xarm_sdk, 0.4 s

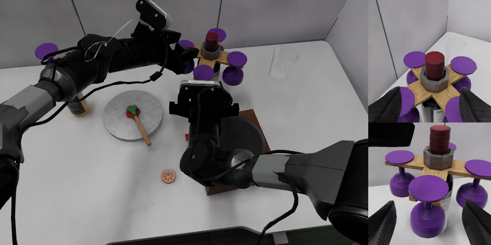R 403 -85 191, 96 -13 -25, -14 -99 1, 62. L 478 -48 251, 49 -76 -43, -84 -54 0, 55. Camera 17 1 694, 51 -5 -86, -10 -99 0
right.set_servo_cartesian([402.5, -84.6, 190.5, 178.6, -75.7, -6.5])
right.set_gripper_position(543)
left.set_servo_cartesian([478.2, -48.3, 251.0, 179.7, -64.8, -56.7])
left.set_gripper_position(477)

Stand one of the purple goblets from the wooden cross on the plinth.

right.set_gripper_position(536)
left.set_servo_cartesian([489.4, -67.6, 249.0, 181.0, -68.9, -59.3])
left.set_gripper_position(484)
